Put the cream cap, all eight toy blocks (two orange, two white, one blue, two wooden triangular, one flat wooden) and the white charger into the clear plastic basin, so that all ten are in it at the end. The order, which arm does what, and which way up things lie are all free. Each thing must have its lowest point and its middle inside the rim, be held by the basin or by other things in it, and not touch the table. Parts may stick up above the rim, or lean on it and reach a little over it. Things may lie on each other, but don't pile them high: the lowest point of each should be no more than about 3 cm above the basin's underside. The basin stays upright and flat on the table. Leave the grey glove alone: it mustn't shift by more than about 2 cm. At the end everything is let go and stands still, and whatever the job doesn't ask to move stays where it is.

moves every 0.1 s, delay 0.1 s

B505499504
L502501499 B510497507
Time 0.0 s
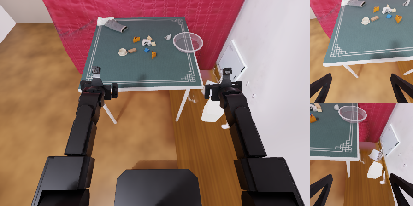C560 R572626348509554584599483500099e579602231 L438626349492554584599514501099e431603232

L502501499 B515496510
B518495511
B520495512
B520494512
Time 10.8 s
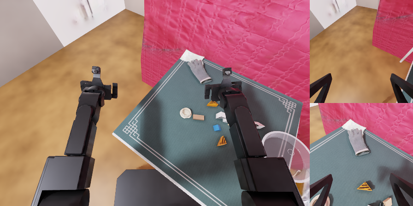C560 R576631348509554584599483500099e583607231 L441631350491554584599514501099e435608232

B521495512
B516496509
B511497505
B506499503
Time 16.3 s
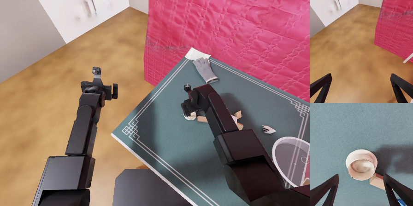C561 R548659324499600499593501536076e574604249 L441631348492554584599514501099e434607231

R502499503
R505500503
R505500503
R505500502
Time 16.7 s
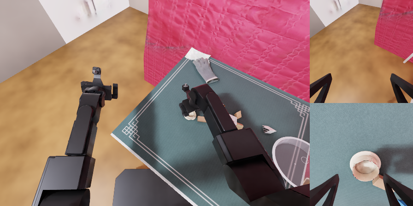C561 R546659324499600499593502537076e574604249 L441631348492554584599514501099e434607231

R505501501
R503502500
hold
hold
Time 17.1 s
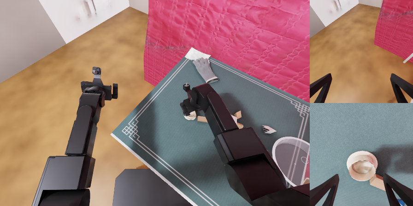C561 R548659324500600499593501538076e575604250 L441631348492554584599514501099e434607231

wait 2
R501506501
R502512502
R502515501
R502515499
R501512498
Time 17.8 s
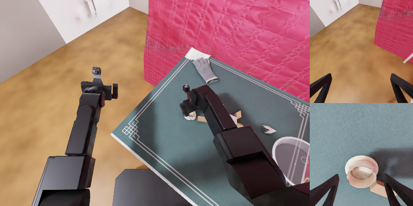C561 R548663325499600500593501537076e575603251 L441631348492554584599514501099e434607231

R501509499
R500505500
hold
hold
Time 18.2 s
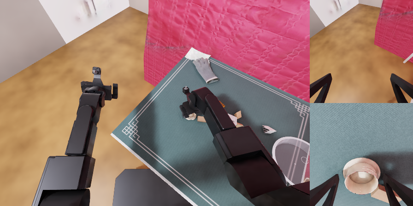C561 R548666325499600499593502537076e575603251 L441631348492554584599514501099e434607231

hold
hold
hold
hold
R499501500501500500460
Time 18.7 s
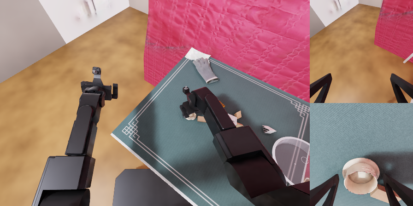C561 R548666325499600499593501537076e575603251 L441631348492554584599514501099e434607231

R500501500501500500460
R499500499500500500475
R499501499500500500488
R500501500500500500488
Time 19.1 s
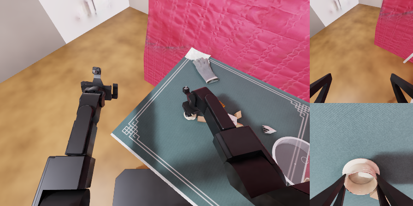C561 R548666325499600500593501537049e575603251 L441631348492554584599514501099e434607231

R500501499500500500488
R500492500
R500484499
R505469500
R513462495501502501490
R537465488502503501490
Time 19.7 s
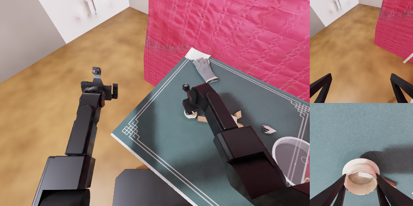C561 R548657324500600498592501538049e578602250 L441631348492554584599514501099e434607231

R555470483503504501490
R578483475502500492490
R565492471501501498490e560476471
R553499469500503501490e548477469
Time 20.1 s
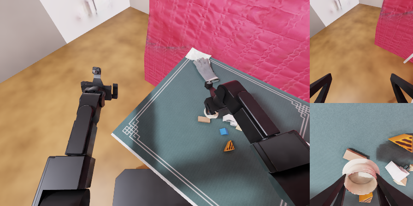C561 R570647317499600500594501533049e602595244 L441631348492554584599514501099e434607231

R565499471500503497490
R566498473500504499490
R564498473500505500490
R566498473500505499490e540463474
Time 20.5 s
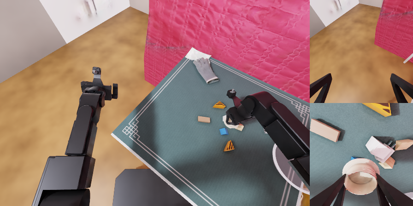C561 R592648306498600500595502530049e618585232 L441631348492554584599514501099e434607231

R568499473500505498490e539458478
R573499470498504496490
R567504467497505499490
R568503469498506499490
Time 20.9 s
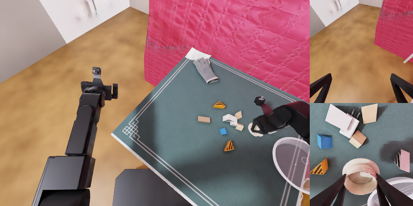C561 R616647296498600501596501526049e632570223 L441631348492554584599514501099e434607231

R572500470499507498490
R575499471499507498490
R573501470498506498490
R569504471498506498490
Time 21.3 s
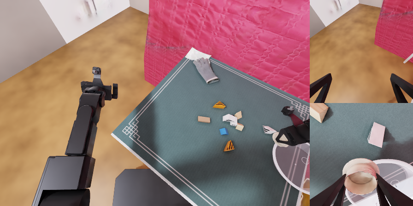C561 R640647285498600501597502523049e638560218 L441631348492554584599514501099e434607231

R565506472499506498490
R550514478499506498490
R538521484498505498490
R518521496500503500490
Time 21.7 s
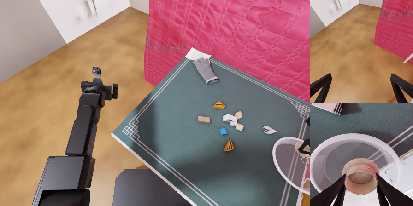C561 R661651276500600500598500519049e640556219 L441631348492554584599514501099e434607231

R505522498500504500490
R497517496
R497509499
R501502501
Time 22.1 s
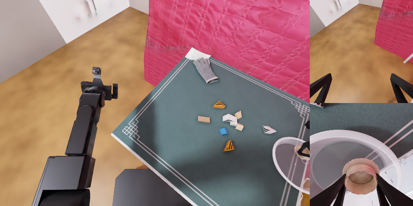C561 R664657274500600500599500517049e639559222 L441631348492554584599514501099e434607231

R501501502
hold
hold
hold
hold
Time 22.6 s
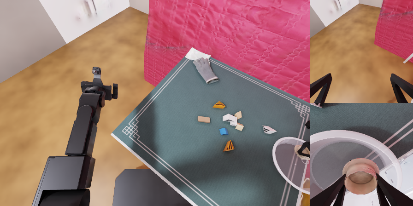C561 R664657275500600500599500517049e638559223 L441631348492554584599514501099e434607231

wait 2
R499508500
R500514500
R498518498
R499518497
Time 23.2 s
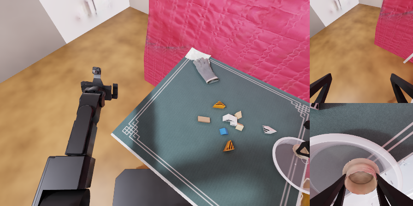C561 R664660276500600501599500517049e638561224 L441631348492554584599514501099e434607231

R500514497
R501509498
R501505497499500500514
R501503498499500500513
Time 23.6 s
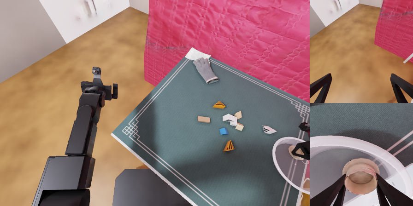C561 R664664275500600501599500516050e636563227 L441631348492554584599514501099e434607231

R500502499499500500510
R499502499
R498502499
R498502498
